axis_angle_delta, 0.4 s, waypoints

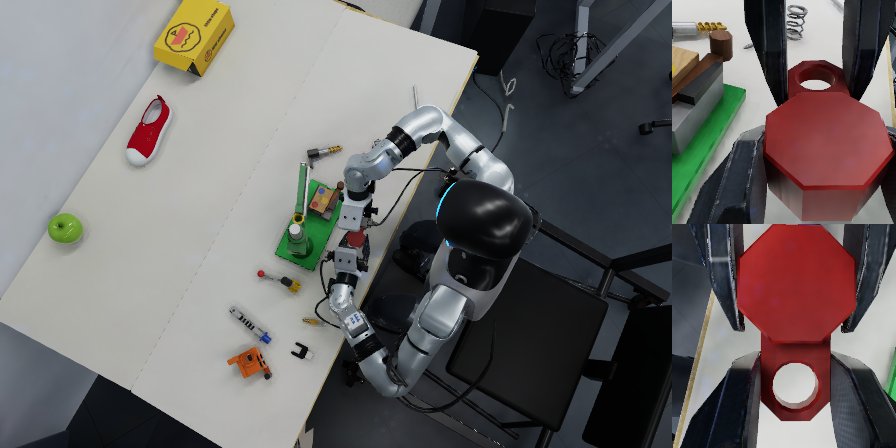R 228 20 98, -28 41 -87, 94 28 -18, 26. L 219 47 90, 24 -94 -24, -94 -28 18, 42. Camera 156 274 1159, 11 -21 -97, -88 -47 0

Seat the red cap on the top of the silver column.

right position: 0.0 0.0 0.0; gripper: 5.0
left position: 0.0 0.0 0.0; gripper: 0.0
